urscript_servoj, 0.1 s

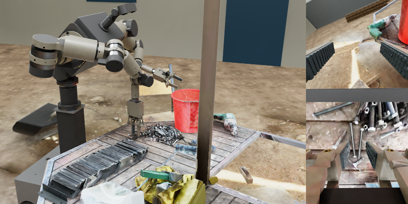R joints 30 120 114 46 -52 41 -6, 275 -57 35, 0 0 -100, 96 -28 0, 30. L joints 35 31 -10 -117 58 69 -94, 370 464 172, 94 3 -34, -9 -94 -32, 76. Camera 966 -1674 852, -32 88 -34, 94 34 0
servoj([0.5170, 2.0988, 1.9855, 0.7981, -0.9112, 0.7158, -0.1126]) # right
rq_move(154) # right
servoj([0.6195, 0.5495, -0.1806, -2.0336, 1.0151, 1.1967, -1.6452]) # left
rq_move(0) # left

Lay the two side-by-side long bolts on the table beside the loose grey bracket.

servoj([0.4696, 2.0951, 1.9924, 0.7691, -0.9504, 0.7167, -0.0997]) # right
rq_move(152) # right
